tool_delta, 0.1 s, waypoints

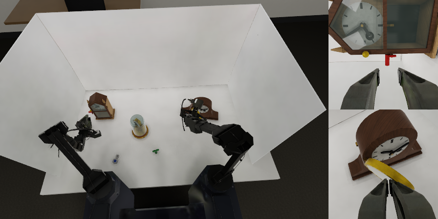R 172 944 546, 32 74 59, 88 -1 -47, 0. L -517 991 564, 5 2 100, 0 100 -2, 29. Camera 1092, -2 85 53, 100 2 0

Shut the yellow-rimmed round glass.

R519528522509499490500 L500500500500500500501
